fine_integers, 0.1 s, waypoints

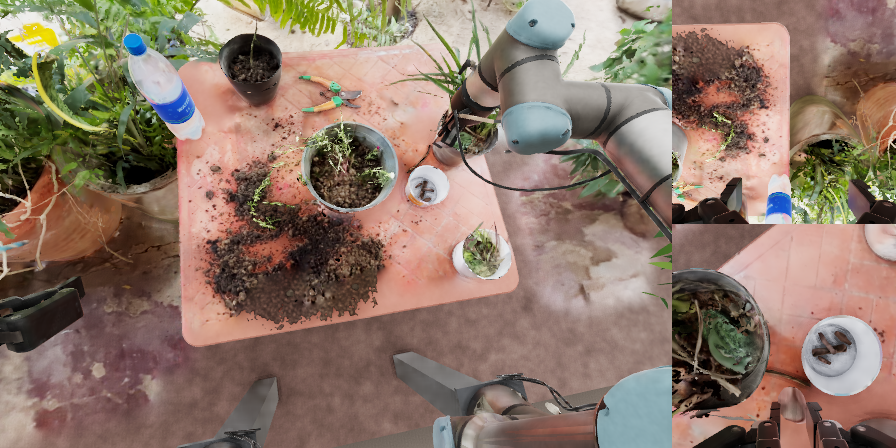R 632 -269 153, 3 3 -100, -79 61 0, 24. L 376 360 413, 45 1 -89, 3 100 2, 87. Camera 315 77 773, 24 -12 -96, -16 -98 8
63219,-26923,15286,-13635,27853,275,2412,37622,36010,41310,415,26765,210,8702

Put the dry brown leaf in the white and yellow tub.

55426,-25993,14693,-13795,28189,105,3,37622,36012,41312,415,26764,210,8701
